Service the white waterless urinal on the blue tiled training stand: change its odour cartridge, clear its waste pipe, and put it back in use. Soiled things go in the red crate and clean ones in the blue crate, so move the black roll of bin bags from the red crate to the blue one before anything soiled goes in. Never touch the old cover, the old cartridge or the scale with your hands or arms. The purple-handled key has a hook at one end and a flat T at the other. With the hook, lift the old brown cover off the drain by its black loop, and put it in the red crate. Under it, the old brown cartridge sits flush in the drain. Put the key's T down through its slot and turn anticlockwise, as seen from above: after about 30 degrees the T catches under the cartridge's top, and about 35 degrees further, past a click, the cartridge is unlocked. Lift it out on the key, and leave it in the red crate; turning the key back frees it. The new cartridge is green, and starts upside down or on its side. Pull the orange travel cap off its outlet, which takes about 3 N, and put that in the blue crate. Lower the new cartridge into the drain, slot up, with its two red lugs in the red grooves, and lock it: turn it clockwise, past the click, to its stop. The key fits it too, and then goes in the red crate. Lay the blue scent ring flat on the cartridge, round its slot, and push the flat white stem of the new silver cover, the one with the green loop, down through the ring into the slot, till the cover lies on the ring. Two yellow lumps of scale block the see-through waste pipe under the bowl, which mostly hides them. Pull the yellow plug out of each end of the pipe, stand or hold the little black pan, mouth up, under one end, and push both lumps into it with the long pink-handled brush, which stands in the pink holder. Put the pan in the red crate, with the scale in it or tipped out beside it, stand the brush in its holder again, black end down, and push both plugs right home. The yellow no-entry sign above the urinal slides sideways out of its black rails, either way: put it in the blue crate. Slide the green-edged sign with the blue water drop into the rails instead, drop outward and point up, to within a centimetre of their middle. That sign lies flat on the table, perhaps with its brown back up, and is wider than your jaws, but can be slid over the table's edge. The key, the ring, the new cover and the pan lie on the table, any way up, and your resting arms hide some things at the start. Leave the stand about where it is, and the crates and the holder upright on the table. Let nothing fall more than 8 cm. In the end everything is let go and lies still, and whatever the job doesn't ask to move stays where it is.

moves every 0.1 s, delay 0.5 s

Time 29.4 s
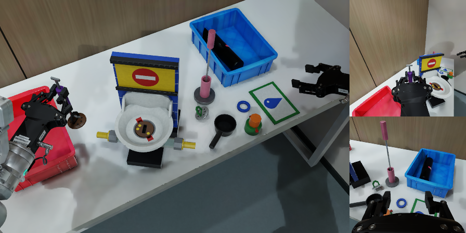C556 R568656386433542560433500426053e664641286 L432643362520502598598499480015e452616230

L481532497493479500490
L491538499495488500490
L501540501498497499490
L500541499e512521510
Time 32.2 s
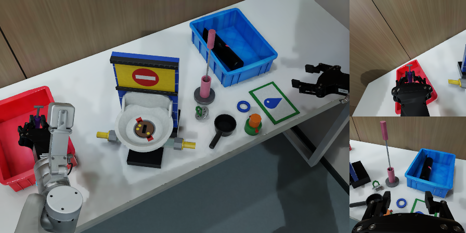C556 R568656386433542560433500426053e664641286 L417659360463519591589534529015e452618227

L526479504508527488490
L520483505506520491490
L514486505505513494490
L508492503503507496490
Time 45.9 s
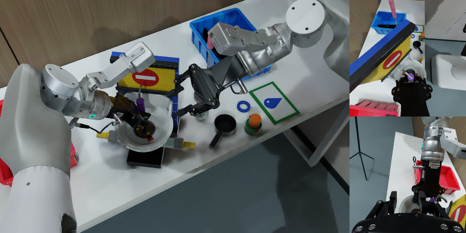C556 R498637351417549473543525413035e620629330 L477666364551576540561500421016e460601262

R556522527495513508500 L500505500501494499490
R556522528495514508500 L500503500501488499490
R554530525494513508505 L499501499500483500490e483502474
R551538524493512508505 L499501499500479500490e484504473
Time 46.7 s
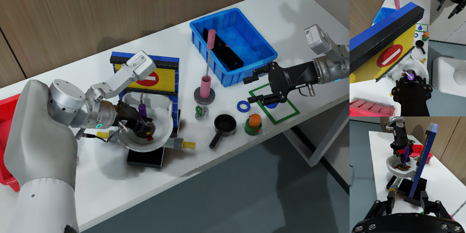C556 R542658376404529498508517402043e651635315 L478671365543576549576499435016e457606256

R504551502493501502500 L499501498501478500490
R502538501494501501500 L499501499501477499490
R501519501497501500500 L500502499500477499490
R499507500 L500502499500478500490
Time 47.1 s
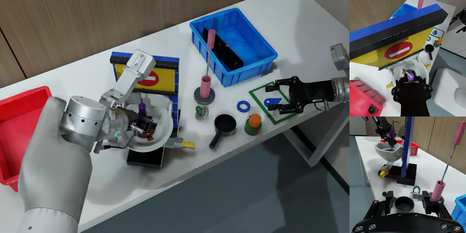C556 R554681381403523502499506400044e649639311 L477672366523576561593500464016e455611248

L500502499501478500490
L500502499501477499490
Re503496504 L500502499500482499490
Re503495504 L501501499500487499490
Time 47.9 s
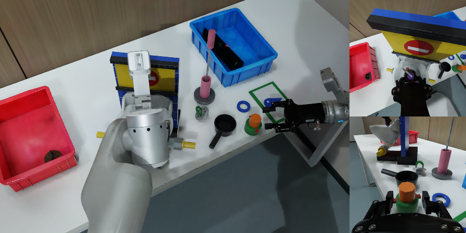C556 R554693381402521502498499400044e641642313 L476672365484576563597501524016e466630247

L499459501
L498457500
L483464485502497494490
L469474469503494488490e472486465
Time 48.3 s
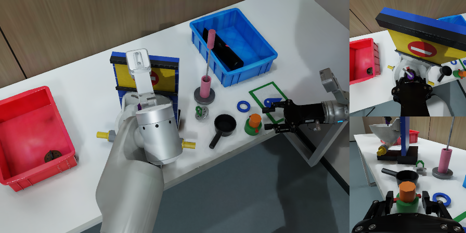C556 R554694381403522502498499400044e641642313 L476667365481576562595500530016e468631249

Re503495504 L446490466501487492490e471484462
Re503495504 L438497472500483498490
R501501499 L439504482499482501490
L439509488498481503490
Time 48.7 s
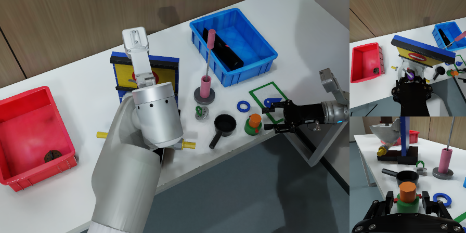C556 R554694381403522502498499400044e642641314 L475653363484576562595495530016e464627248

L438511493497480505490
L438511496497480506490e498491510
L441511497498479505490e500490515
L439510496498478505490
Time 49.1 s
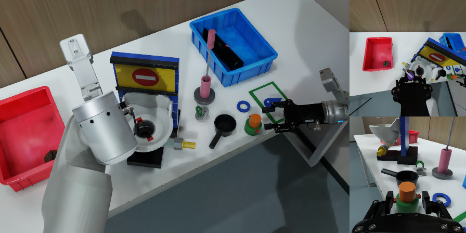C556 R555694381403523502498500400044e642640314 L449652352473577558584490553016e457622239

L441512496498475503490
L443513495499473502490
L457510497501478500490
L468508497501483499490
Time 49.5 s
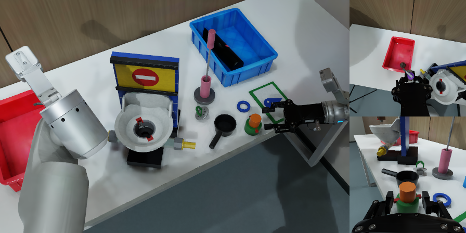C556 R554694381403523502498499400044e642640314 L423657349451576543565499576016e458620244

Re502496504 L484503499501491500490
Re502496504 L496499501
hold
hold
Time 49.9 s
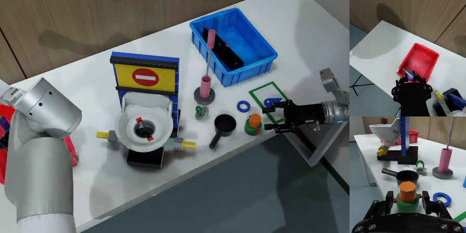C556 R554694381403523502498499400044e643640314 L403662347439575524538501592016e461618252

hold
hold
hold
hold
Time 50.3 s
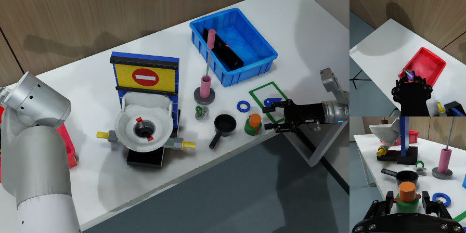C556 R555694381403523502498500400044e643639315 L399663347437575520531500595016e462616257

hold
hold
hold
hold
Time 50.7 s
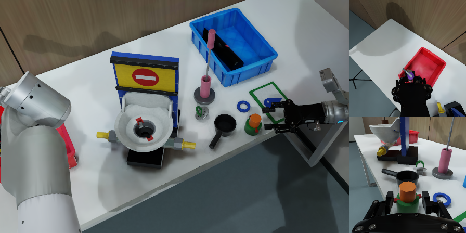C556 R554694381403522502498499400044e643639315 L399663347437575520531500595016e462616257

hold
L500510500
L500520500
L501534498
L501542497
L502545496
L502544496
L502535497
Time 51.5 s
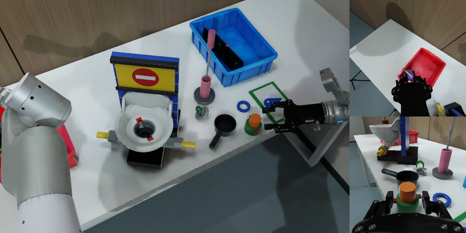C556 R554694381403522502498499400044e643639315 L399665348437575521531499595016e463617257

L502526497
L501516498
L501511498
L501506499499507499490
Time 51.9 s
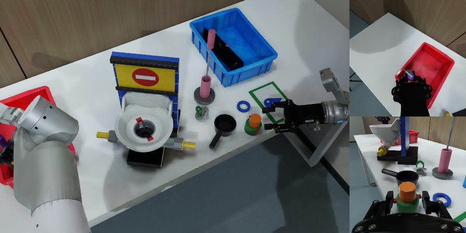C556 R554694381403522502498499400044e643639315 L399681348437575521531499595016e466620258

L501503500499514499490
L498503496499522500490
L498503496499527501490
L497504493498528501490
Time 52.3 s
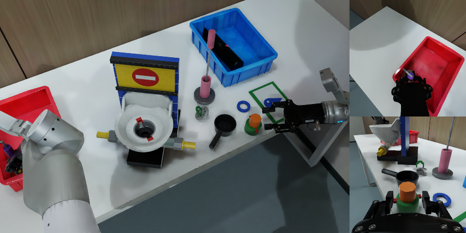C556 R554694381403522502498499400044e643639315 L399688347437575521531500595016e467622258

L498503494498528500490
L498503494499528500490
L498503494499528500490
L497503493498527500490
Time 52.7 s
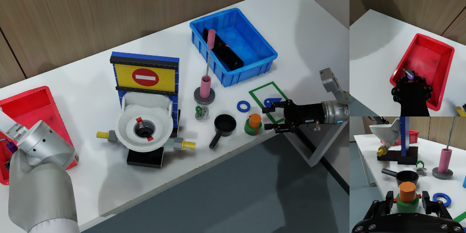C556 R554694381403522502498499400044e643639315 L400688350449575542563499577016e461620249

L496503493498527501490
L496503494498521501490
L495503495498514501490
L497499497499506500490
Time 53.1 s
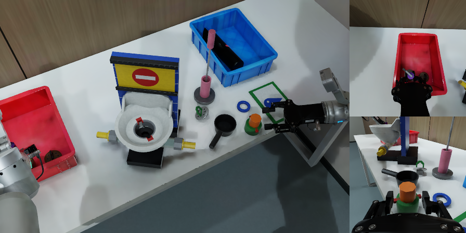C556 R554694381403522502498499400044e643639315 L402688350469575559588499547016e455616243

L497495497499499500490
L498483498500496500490
L499473499500495500490
L498459499500493500490
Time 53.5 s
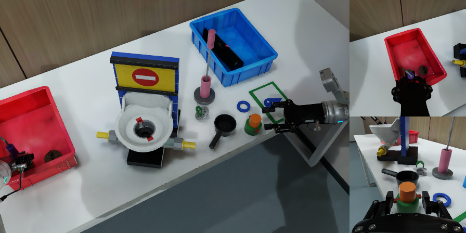C556 R554694381403522502498499400044e643639315 L401688349490575565599500515016e454611245

L499449500501491500490e490492478
L499455501502493500490e494496484
L500469500501495499490
L500488498
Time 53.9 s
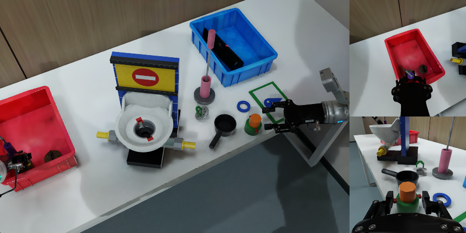C556 R554694381403522502498499400044e643639315 L401681348486576563598501521016e452609242

L500495500
hold
hold
L499500498
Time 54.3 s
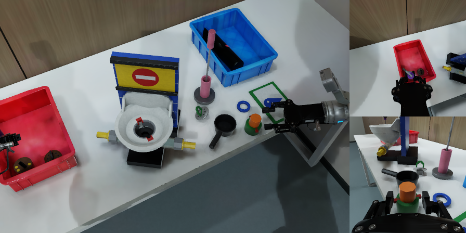C556 R554694381403522502498499400044e643639315 L401666348481576562596500529016e449606237

L499500498
hold
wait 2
R495502500
R490503500
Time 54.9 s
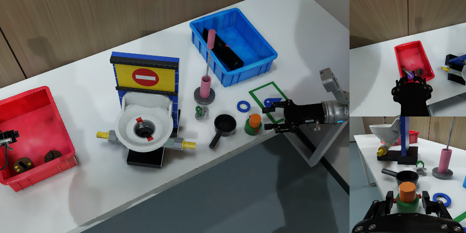C556 R554694381403522502498499400044e643639315 L401665348480576562595500530016e449606237

R483504499
R480504499
R483503499
R488503499
R494503499499500500471
R497502499499500500471
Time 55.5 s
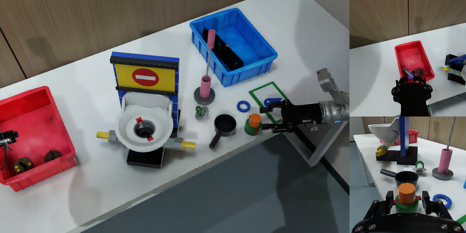C556 R551695381403523502498500400044e641640316 L401665348480576562595500530016e449606237

R499501499500500500480
R499501499500500500487
R499501498500499500487
R499501498500499500487
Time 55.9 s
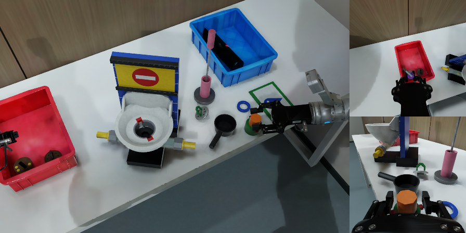C556 R546695381403522502498500400036e638640316 L401665348480576562595500530016e449606237

hold
hold
hold
hold
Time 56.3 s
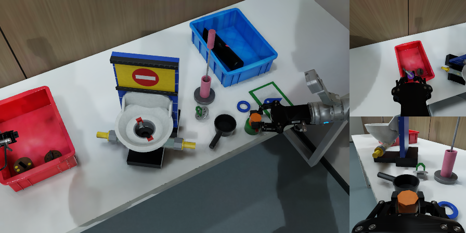C556 R546695381402522502498500400029e637641317 L401665348480576562595500530016e449606236

R500489500 L517499497500507500490
R500478500 L533498494501514500490
R489464493511501502490 L548497489500521501490
R476457486521501503490 L558497485500525501490
R472469477529501500490 L563496485501528500490
R475481479535503497490 L563497484500528500490
R480492478535503494490 L562495486500528501490
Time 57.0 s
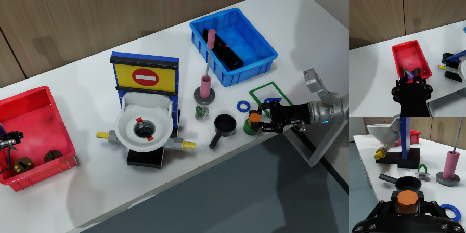C556 R545692381403523501499499400029e641640315 L408664348487575565598499520016e448605232

R484496482535504493490 L563493488501529501490
R488499485535505492490 L563493487501528500490
R490500486535505492490 L563493487501528500490
R491501488535506492490 L563493487501528500490
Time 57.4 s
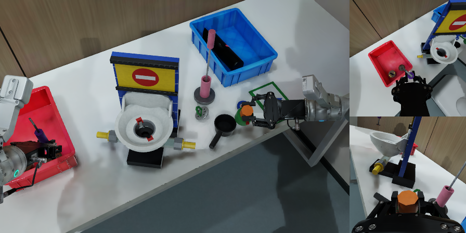C556 R534680374404522517495547412029e651639311 L438663341517575564597499475016e446601223

R490502488535506492490 L565493488501528500490
R490502487534505492490 L553495491501522500490e502505512
R491502489534506492490 L539496494501516500490e502506510
R492503489534506492490 L520498497500508500490
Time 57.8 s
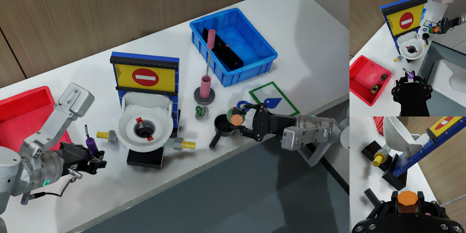C556 R530680370408521534498583445029e653640307 L461661335539574554582499442016e445599222

R492506489534506492490 L507499500
R491506489534505492490
R488505489535505491490
R486504489536504492490
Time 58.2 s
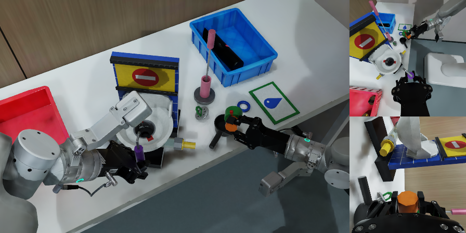C556 R526681367414509551508600496029e650644303 L482659331554574540559499419016e446600225

R484504487536502492490
R479505484536500492490
R474505481536497492490
R463504474533490491490
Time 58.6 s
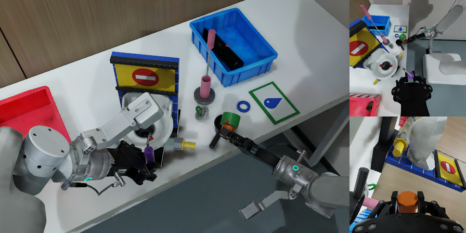C556 R523683362419491558523586546029e641649301 L484659330555574538558499418016e446600226

R456503470530485491490e456499507
R450500468524479492490e456495509
R449500470518477492490
R459497478514481493490
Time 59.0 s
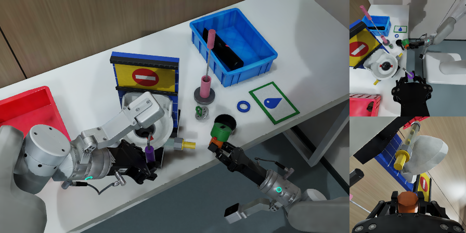C556 R514684354416471546530546584030e627652302 L484658331555574538557499418016e446600226

R468497483510487495490
R485499493505494498490
R495498499
R501499503
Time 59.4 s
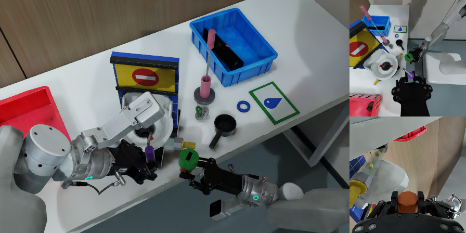C556 R494687338404472507505509600030e610651305 L484658331555574538557499418016e446600227

R500498502
R500498502
R500498502
R500498502
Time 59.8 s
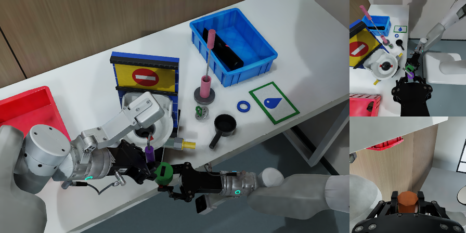C556 R486686333403477493493500600030e600648307 L484658331555574538557499418016e446600227

R500499502
R501499502
hold
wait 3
L506502504500499500490
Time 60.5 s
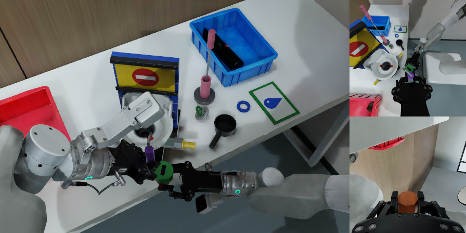C556 R486686334403476494494500600030e600648307 L484658331555574538557499418016e446600227

L511504508500498501490
L517507510500498500490
L519510510500498500490
L513510505
L507508500
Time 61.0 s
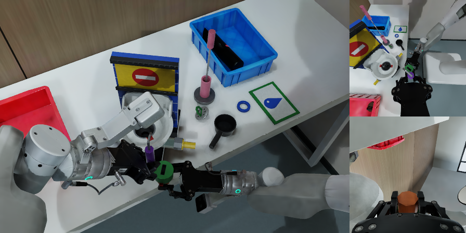C556 R486686334403476494494500600030e600648307 L485659332554575539559500419016e446601228

L502507499
L501507500
L500508500
L500510499
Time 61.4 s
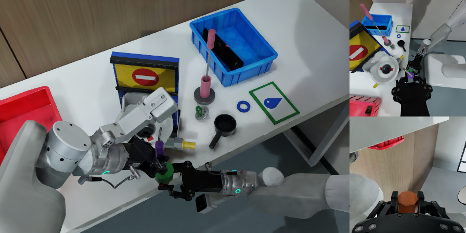C556 R486686334403476494494500600030e600648307 L490662335552575540561501420016e447602230

L501509499
L501507499
L500504500500495500490
L500502500500489500490
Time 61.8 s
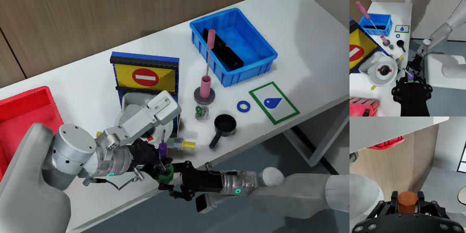C556 R486686334403476494494500600030e600648307 L490664335553575540560500420016e447603230

L500501499500484500490
L499501499501480500490
L499501498501479500490
L499502497500480500490
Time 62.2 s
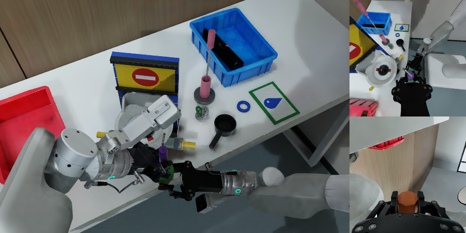C556 R487686334403476494494500600030e600648307 L490667336551575542563500422016e447604229

L500502498500480500490
L500502498500480499490
L501502498500484499490
L501502498500488500490
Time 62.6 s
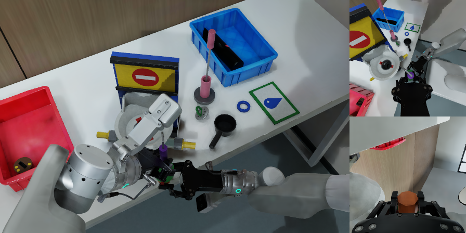C556 R487686334403476494494500600030e600648307 L489666336535575556584501446016e448608223

L502501498500496500490
L502499498500503500490
L500496499
L500493500
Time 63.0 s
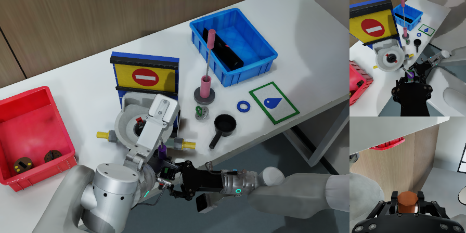C556 R487686334403476494494500600030e600648307 L489666336519574564595501470016e449612219

L500487500
R500501502 L500480501
R500501502 L500480502
R500501502 L499484501
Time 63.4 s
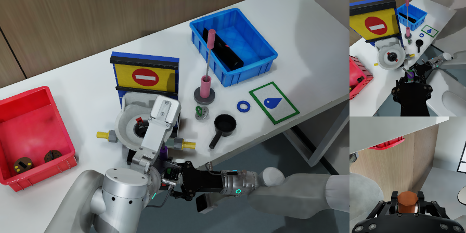C556 R486686334403476494493500600030e600648307 L489666336519575563595501470016e449613219

R501501502 L499491500
R501501502 L499496500
hold
hold
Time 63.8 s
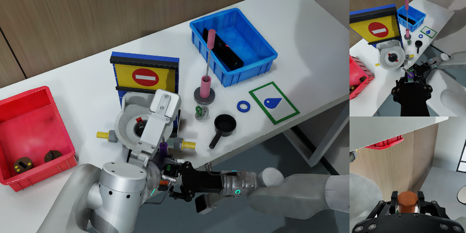C556 R486686333403476493493500600030e600648307 L489661336520575564595501469016e449611219

hold
hold
hold
hold
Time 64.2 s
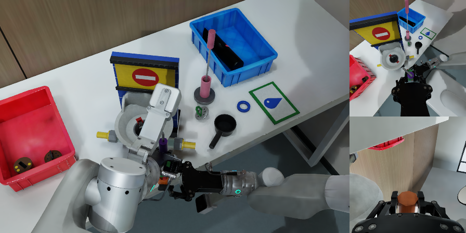C556 R486686334403476494493500600030e601648307 L489659336520575564595501469016e448611220

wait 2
R510492511492500502490 L497492508499498500490
R521485521484501504490 L493485515499496500490
R536481533477503506490 L488479528503493499490
R543476538471504508490 L483480534505490497490
R545475541469504509490 L481489537506487495490e503503519
R545475540469503509490 L480497539508485493490e505506517
R544478542468504511490 L484512536501487498490
R544480545468505514490 L490524533494489502490
